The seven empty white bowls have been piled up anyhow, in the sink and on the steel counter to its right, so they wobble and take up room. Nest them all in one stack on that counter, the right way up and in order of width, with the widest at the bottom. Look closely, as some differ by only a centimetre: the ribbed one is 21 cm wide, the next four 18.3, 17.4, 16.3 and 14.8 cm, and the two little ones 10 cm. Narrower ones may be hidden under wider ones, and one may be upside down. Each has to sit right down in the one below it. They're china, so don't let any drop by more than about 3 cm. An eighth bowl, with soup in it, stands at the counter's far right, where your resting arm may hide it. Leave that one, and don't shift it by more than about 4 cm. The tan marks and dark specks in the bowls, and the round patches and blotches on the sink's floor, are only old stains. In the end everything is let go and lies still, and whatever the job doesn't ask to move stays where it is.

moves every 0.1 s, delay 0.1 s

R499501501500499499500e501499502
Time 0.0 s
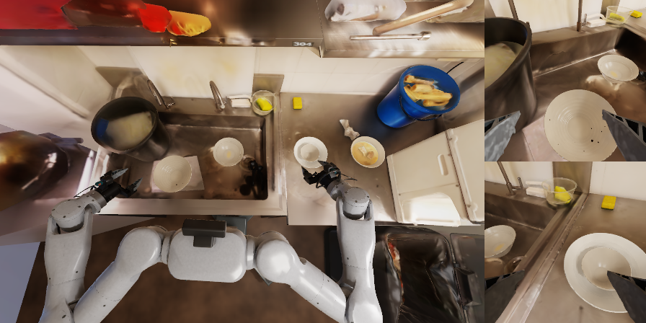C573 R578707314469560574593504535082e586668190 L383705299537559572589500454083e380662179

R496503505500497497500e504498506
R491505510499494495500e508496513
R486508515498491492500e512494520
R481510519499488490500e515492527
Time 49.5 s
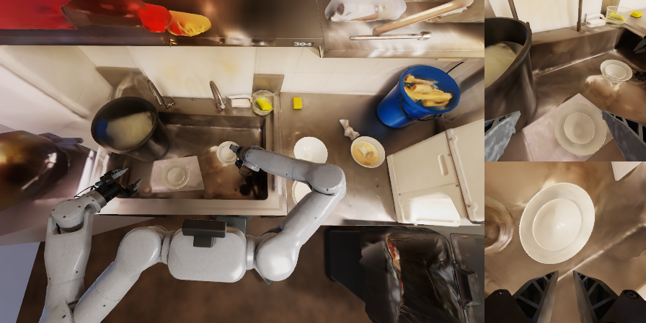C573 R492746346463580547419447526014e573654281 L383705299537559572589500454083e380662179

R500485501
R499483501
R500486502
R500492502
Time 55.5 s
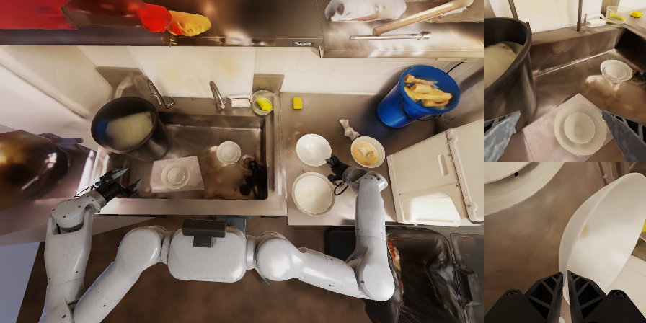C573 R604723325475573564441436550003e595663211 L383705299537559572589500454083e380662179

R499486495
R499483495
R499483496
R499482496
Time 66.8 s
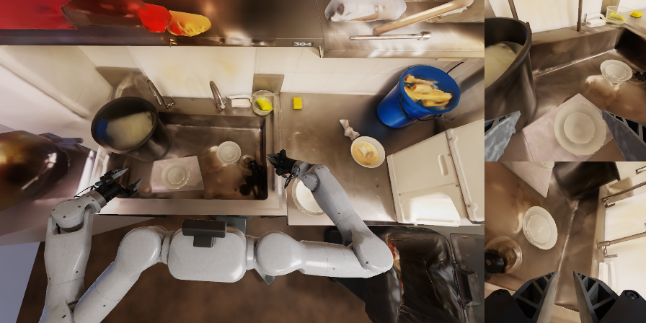C573 R528723329427547549484418555015e597662229 L383705299537559572589500454083e380662179

R425511518495485503500e486507571
R424509514495486501500e479504569
R424511508495486499500e473501566
R424511502495485497500e467499563
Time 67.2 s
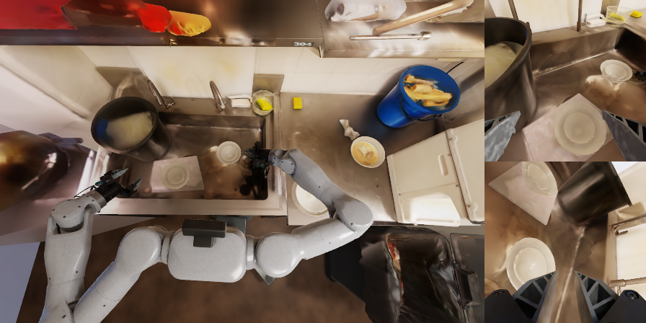C573 R498727336418548531477422559015e590665256 L383705299537559572589500454083e380662179

R426512497496485495500e461496559
R428511493497486495500e457493554
R432512489498486494500e453491549
R436512486499487493500e450490543
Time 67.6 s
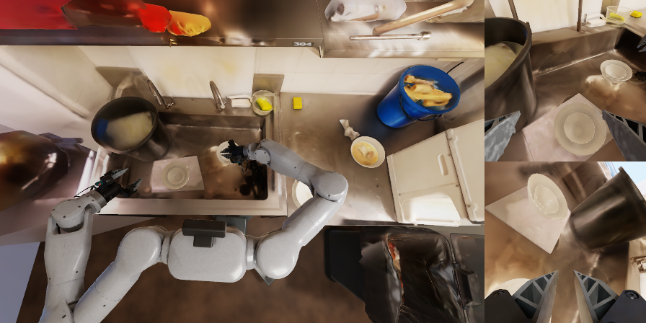C573 R470732334417554512462428558015e575663279 L383705299537559572589500454083e380662179

R439512484499488492500e448489537
R443513481500488491500e446489531
R448513480501488491500e447488525
R453513479501489491500e447488520
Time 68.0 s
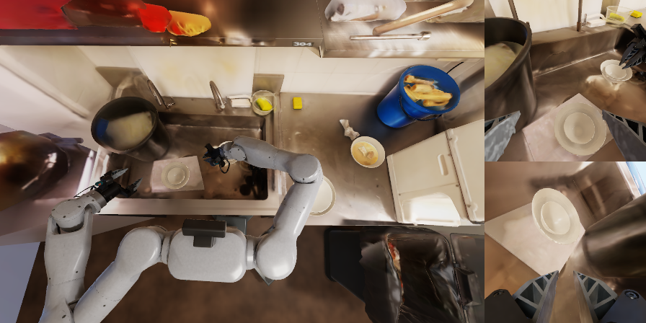C573 R446737327422563498445434551015e555659292 L383705299537559572589500454083e380662179

R457512479502490492500e449488515
R461512479503490492500e451489510
R466512480504491492500e454490507
R470511481504492493500e458491503
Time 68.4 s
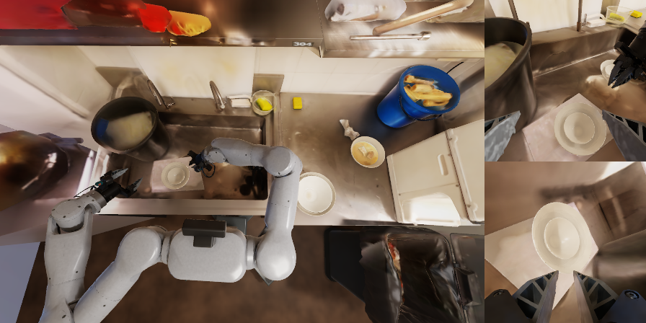C573 R430742319431571490432440542015e535655298 L383705299537559572589500454083e380662179

R474511483503493493500e462492501
R478510485503494493500e466494499
R482508487503495495500e471494498
R485507489503496496500e476495497
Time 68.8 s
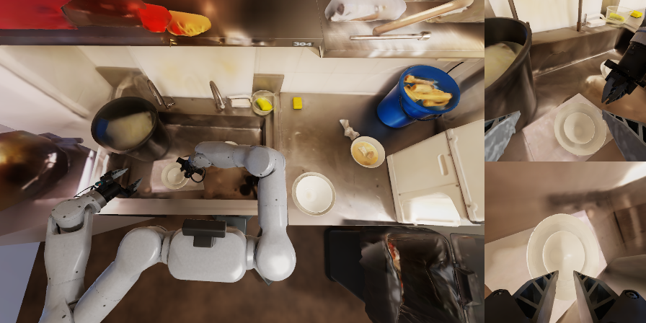C573 R420746312438578487424445533015e521653298 L383705299537559572589500454083e380662179

R489506492503497496500e481496497
R492504494502497497500e486497498
R496502497e492498498
Re497499499
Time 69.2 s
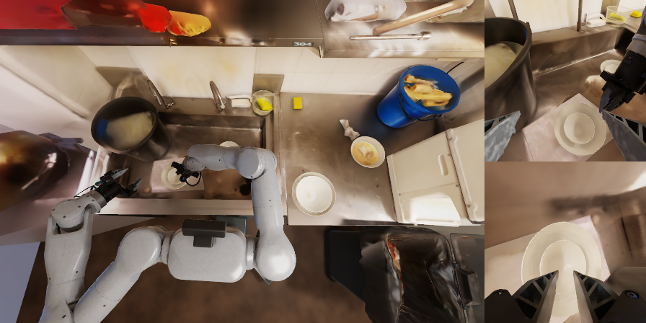C573 R416748308442581487420447529015e514651297 L383705299537559572589500454083e380662179

hold
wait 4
R500507501
R500512501
R500515499
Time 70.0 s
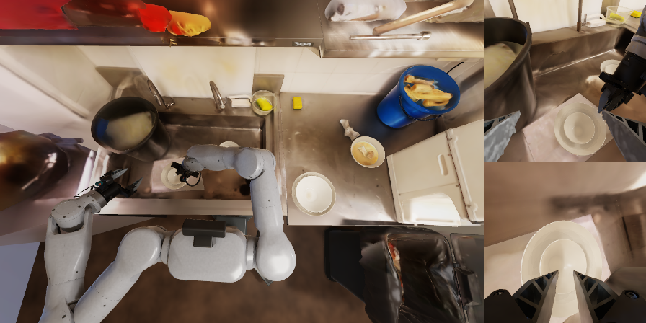C573 R416750309443581488420447528015e513652297 L383705299537559572589500454083e380662179

R500515499
R500516499
R499516499
R499515498e501517501
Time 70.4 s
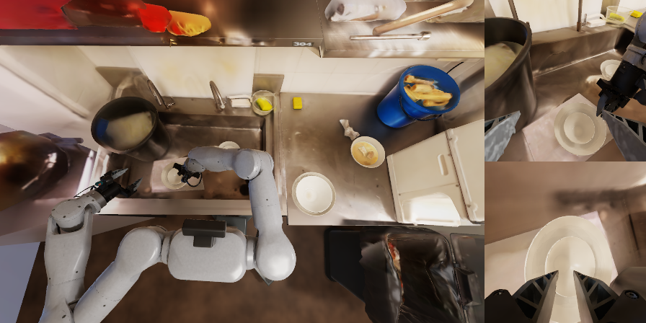C573 R416756309443581488420447528015e512656297 L383705299537559572589500454083e380662179

R499511498e504515501
R499511498
R499513500
R499515500
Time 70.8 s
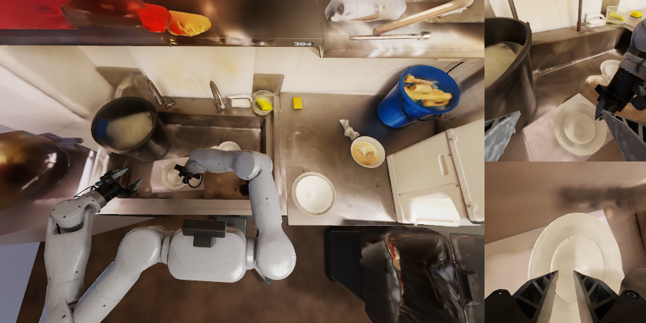C573 R416761309443581487420447528015e511661297 L383705299537559572589500454083e380662179

R499516498
R499510498
R498510499
R496512501e499517498
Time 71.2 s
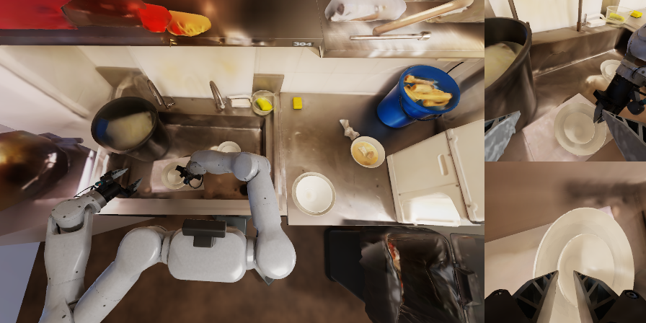C573 R416766309443581487420447528015e510665297 L383705299537559572589500454083e380662179

R496513500e500519498
R493511499
R493511501
R495507499
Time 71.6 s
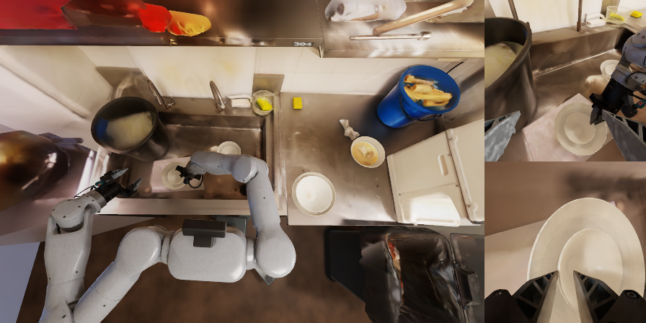C573 R414770310442581488420447528015e509671296 L383705299537559572589500454083e380662179

R499504498
R501502499500500500486
R501502499500500500486
hold
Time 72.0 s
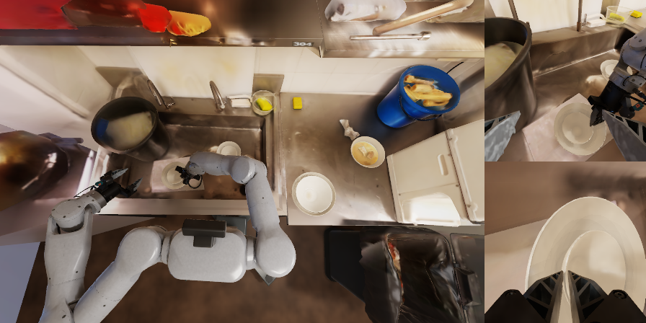C573 R413772310442581488420447528003e508672296 L383705299537559572589500454083e380662179

hold
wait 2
R500494500
R500488500
R500484501
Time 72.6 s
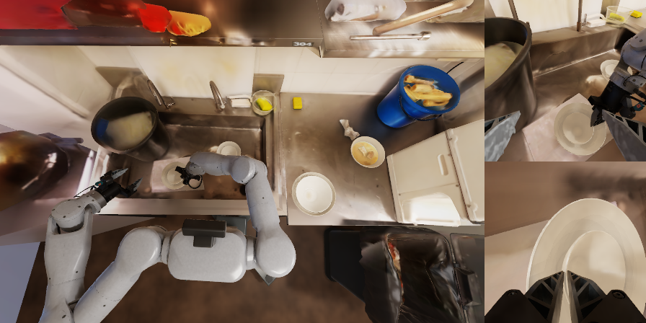C573 R413771309443581487420448528002e508672296 L383705299537559572589500454083e380662179

R499486502e508497502
R499486502e509498502
R498484500
R498483500
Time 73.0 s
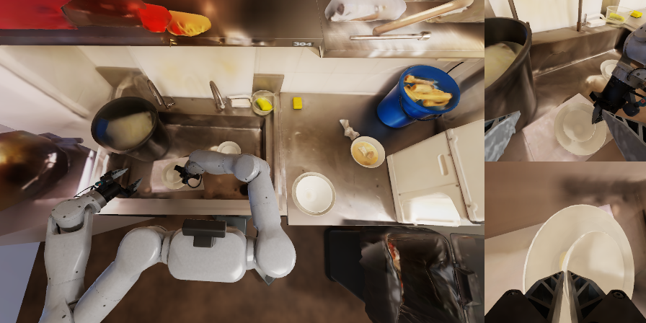C573 R413766309443581487419448528002e511670297 L383705299537559572589500454083e380662179

R498482502
R499482502
R499482502
R499482502
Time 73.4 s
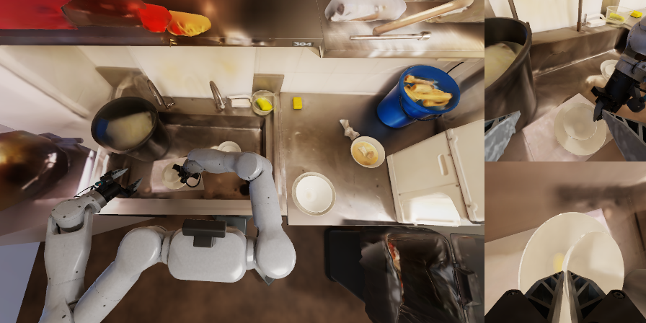C573 R413760309443581487419448528002e513666297 L383705299537559572589500454083e380662179

R498482502
R498482502
R498487501
R499493501
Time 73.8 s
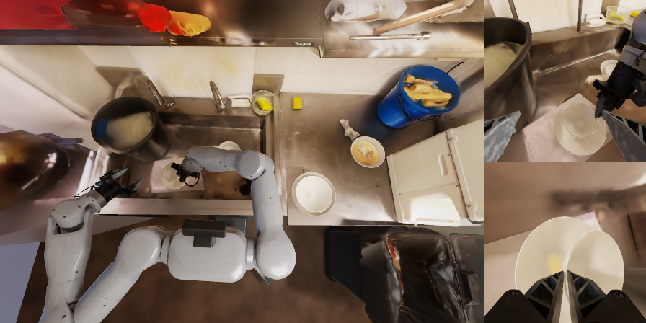C573 R413754309443581487420448528002e514663298 L383705299537559572589500454083e380662179

R499497501e503503500
R499498501e503504500
R498498500
R499498501
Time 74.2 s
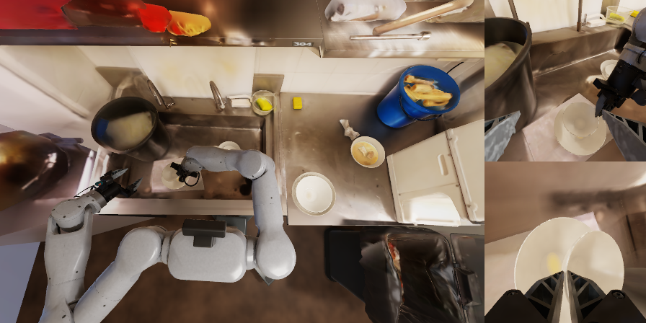C573 R413754309443581487420448528002e515663298 L383705299537559572589500454083e380662179

R499498501
hold
hold
hold
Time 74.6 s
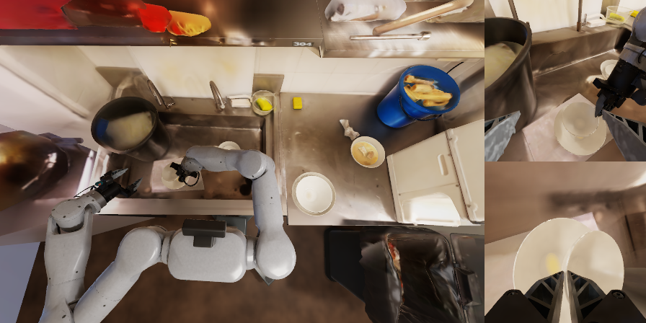C573 R413753309443581487420447528002e515663298 L383705299537559572589500454083e380662179

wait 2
R505499505e505502501
R518495520499500502499e520506502
R538491539498501504499e538511502
R564493557499504504499e555515499
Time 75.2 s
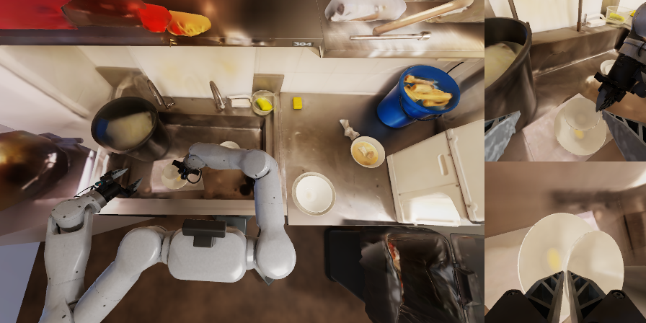C573 R418751314441580486420446527002e521665298 L383705299537559572589500454083e380662179

R588498564500505503499e565518493
R609505561501506500499e569519486
R621511551501507497499e567517479
R619514537501507495499e558514476
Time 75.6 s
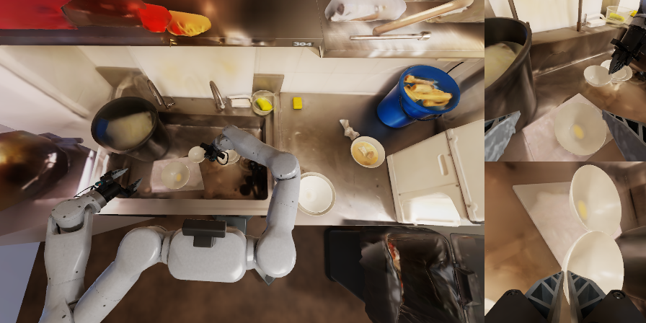C573 R454751337440579489422445528002e544671295 L383705299537559572589500454083e380662179

R601514523501506495499e545510478
R565509511500504497499e527506485
R526504503e510503493
R504501500
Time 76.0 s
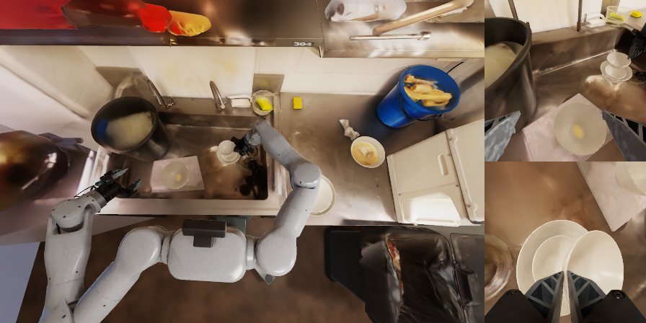C573 R488755346444583493420449532002e561674288 L383705299537559572589500454083e380662179

hold
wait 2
R499506499
R499512499
R499514498
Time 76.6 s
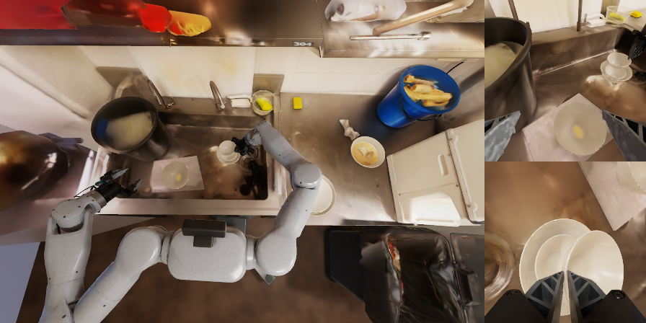C573 R489757346444583493420449532002e561675288 L383705299537559572589500454083e380662179

R500514498
R500515498
R500516498
R499514498
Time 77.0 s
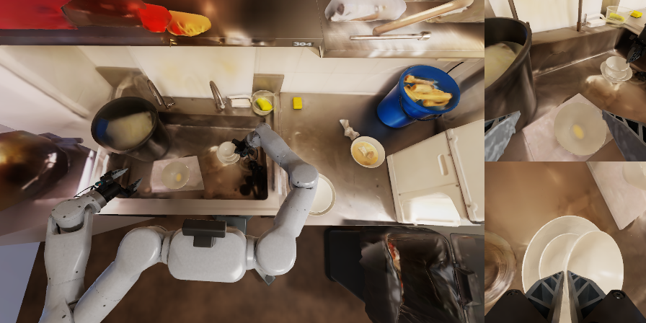C573 R489762346444583493420449532002e559678288 L383705299537559572589500454083e380662179

R499513499
R500514499
R500514498
R500513498
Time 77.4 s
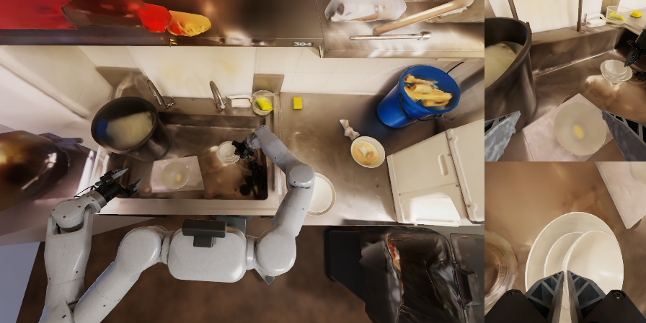C573 R488767346444583493420449532002e557680288 L383705299537559572589500454083e380662179

R500507499
R500503499
R499500500500500499514
R497499501500500499513
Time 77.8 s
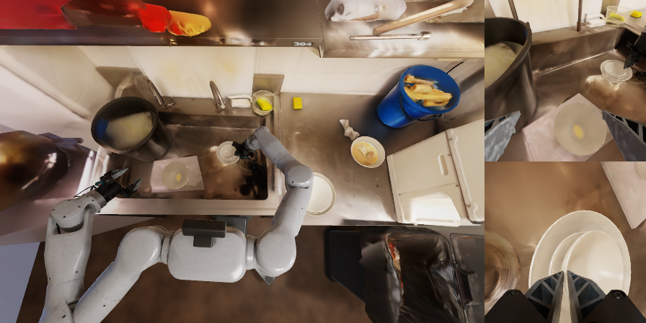C573 R489770346444583493420449532004e557682288 L383705299537559572589500454083e380662179

R498499501500500500509
hold
R503495499
R506490497
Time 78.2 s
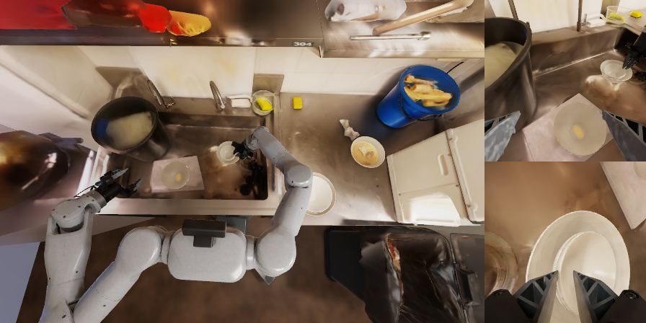C573 R488769346444583493420449532014e556681288 L383705299537559572589500454083e380662179

R506490499
R505490500
R504487499
R504485499
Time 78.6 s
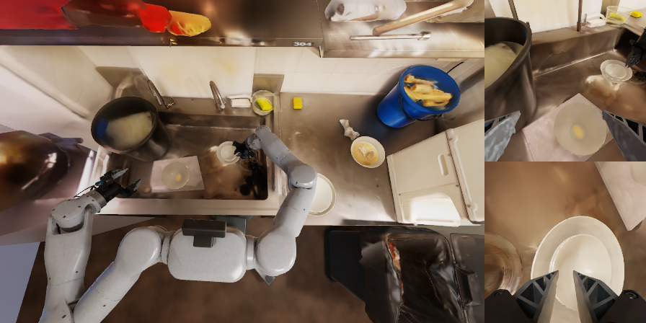C573 R490765345444583493420449532014e559679288 L383705299537559572589500454083e380662179

R504486500
R503486500e505488501
R502485501e504487501
R502490501
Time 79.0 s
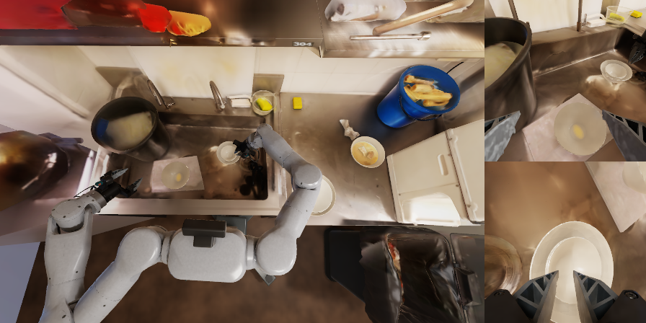C573 R490759344444583493420449532014e562676287 L383705299537559572589500454083e380662179

R502496501
hold
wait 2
R485501497500498500500e493501504
R445503486502492501500e476505513
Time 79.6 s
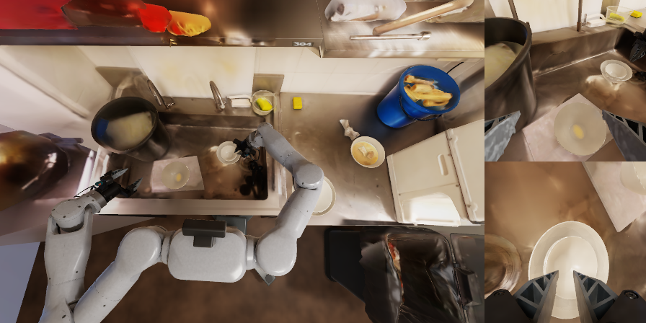C573 R490758344444583493420449532014e561674288 L383705299537559572589500454083e380662179

R398503468504485503500e456509520
R367499445505480505500e440511522
R364493430505479507500e435511518
R384489428504481508500e441509511
